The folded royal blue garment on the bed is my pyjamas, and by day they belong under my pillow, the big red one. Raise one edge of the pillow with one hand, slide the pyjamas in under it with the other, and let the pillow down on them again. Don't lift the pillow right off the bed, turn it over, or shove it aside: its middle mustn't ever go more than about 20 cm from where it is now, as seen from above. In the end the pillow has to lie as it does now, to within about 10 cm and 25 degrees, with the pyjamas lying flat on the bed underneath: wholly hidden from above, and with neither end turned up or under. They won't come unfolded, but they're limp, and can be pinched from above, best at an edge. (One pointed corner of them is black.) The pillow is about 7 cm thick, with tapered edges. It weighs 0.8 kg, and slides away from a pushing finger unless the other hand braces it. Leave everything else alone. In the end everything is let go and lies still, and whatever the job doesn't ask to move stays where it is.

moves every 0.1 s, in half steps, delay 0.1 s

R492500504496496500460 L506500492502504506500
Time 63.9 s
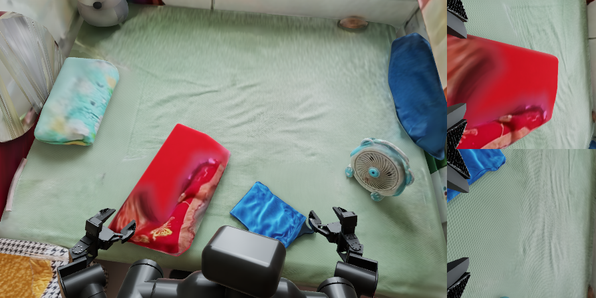C564 R606797335485556581599501517082e583751205 L413796325538554575589500455083e437745209

R484502509494492498460 L513500485503510514500
R463502520488482497463e567494524 L530508464506520530500e483454449
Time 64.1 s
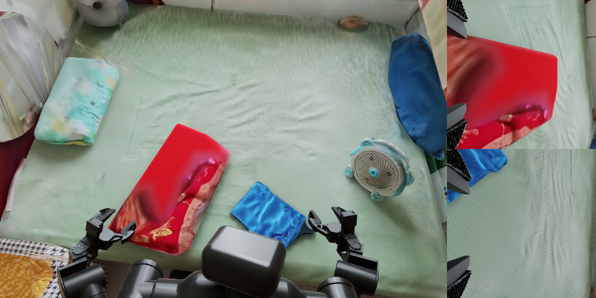C564 R605798335484558580598502519073e585751206 L413796324538555575588503453083e437744207

R445508527482474497476e589494545 L543510451510528541500e478436433
R440512533478470495491 L556524433509532546500
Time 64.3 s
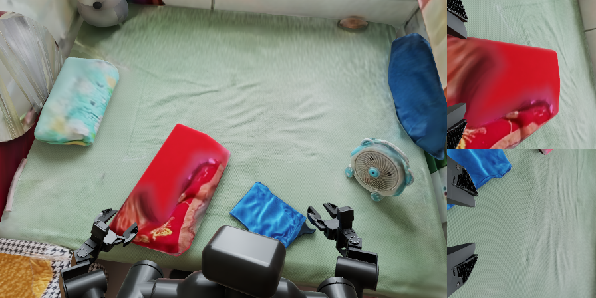C564 R601799337479562575597502525047e592750209 L416796322536556574583516447083e436740203

R432518536478470497500 L558530433509534546500
R434524536478470497500 L560536435511534547500e487434449
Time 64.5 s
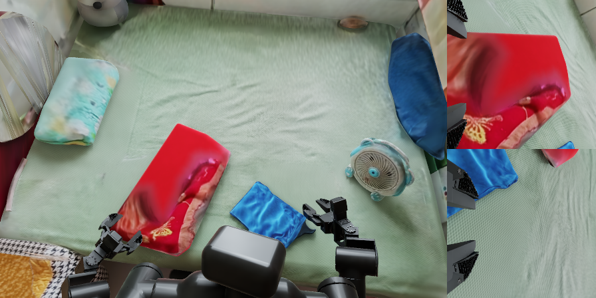C564 R595800340473569567594503535043e600750216 L421798316534560573573532439083e436734196

R434530536478470497500 L559538437511534547500e475428453
R438536534476470495500 L564548432509536548500
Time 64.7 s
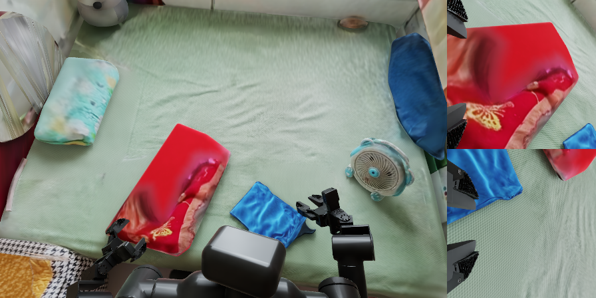C564 R587804344465575556588506546043e607750228 L428802309531563572554550433083e435727191

R442540531476470495500 L561552441509534548500
R450542529478470495500 L559560451511532547500e491466482
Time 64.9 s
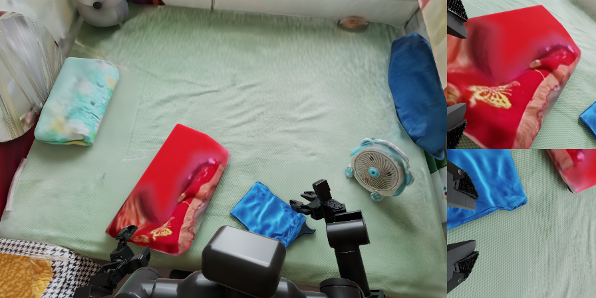C564 R581807347461580545583509555043e610749239 L433807303528565570535561429083e435723188

R453546525476470495500 L556562461511534547500e479470491
R463548520476470495500 L558568465509536546500
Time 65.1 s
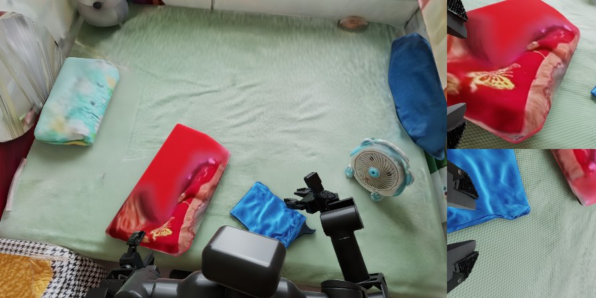C564 R577811348458583537579512561043e612747247 L437812301525566571521568429083e435722187

R471546518478470495500 L553570477510532543500
R485542513482478495500 L541568488508524534500e487516515
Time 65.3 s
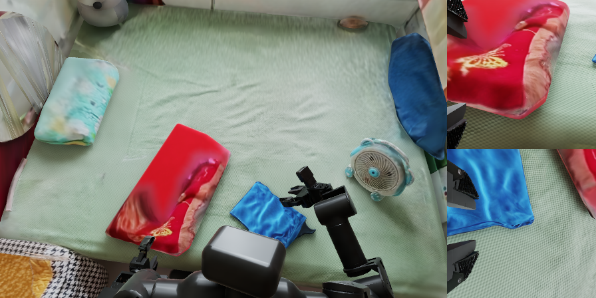C564 R572816351455587523570518569043e613744259 L443820297521568570495573432083e434722188

R490538509486484495500 L536562498505516524500e473518524
R494528502492492498500 L526544501503510512500
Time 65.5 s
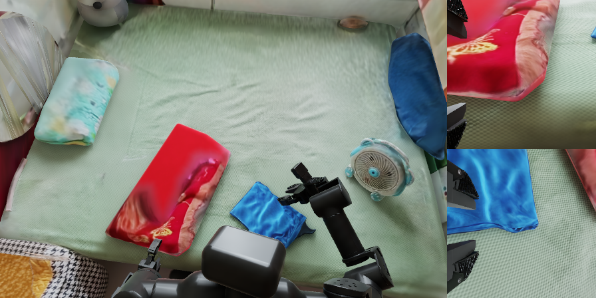C564 R572819351456588517567520571043e612743264 L445825297519568571486573433083e433723189

R496520500 L522530501
R500510500 L506514504
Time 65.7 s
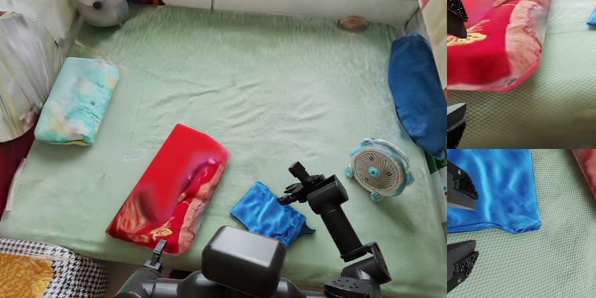C564 R571822352456589514566521572042e611743266 L448830297519568570482573434083e432725191

R498504500 L502506502e486500507
Le484498505
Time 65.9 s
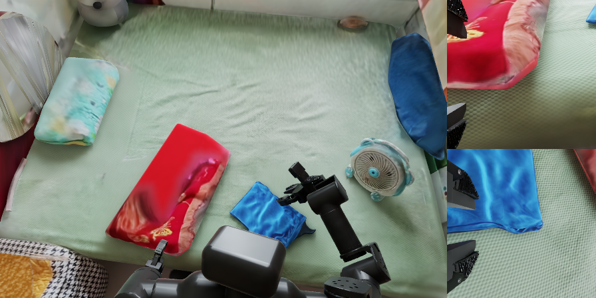C564 R571823351456589514566521572042e611743266 L448830297519568571482573434083e431726191

hold
L502502496
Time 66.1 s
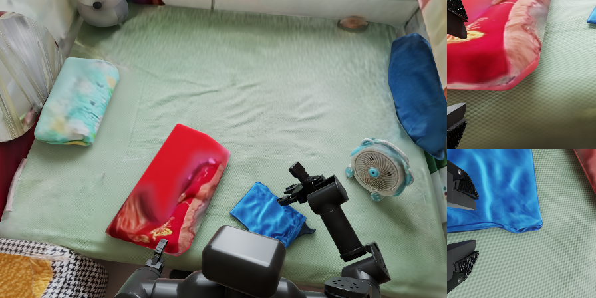C564 R571823352456589514566521572042e611743266 L448830297519568571482573434083e430725192

hold
hold
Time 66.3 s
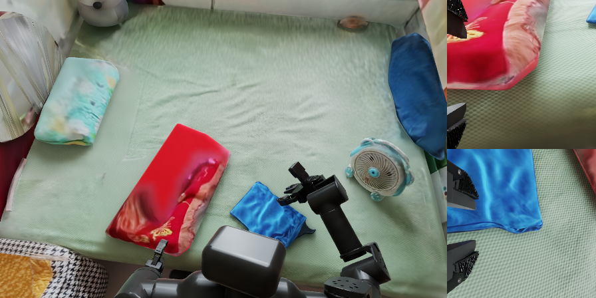C564 R571823352456589514566521572042e611743266 L448830297519568571482573434083e430725192

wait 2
R500504500 L502504504
R500506500 L504506506
R500508498502498498500 L505506510
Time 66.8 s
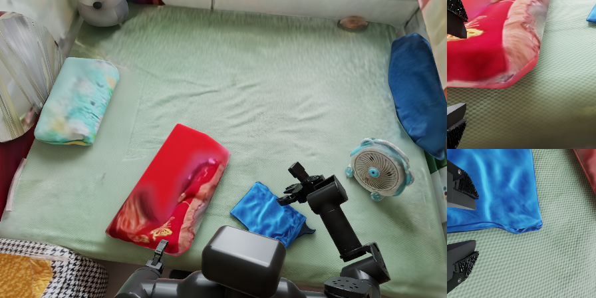C564 R571823352456588514566521572042e611743266 L448831297519568570482573434083e430726192

R500506498 L502504506e479500511
R500506496 L502504508e475500513
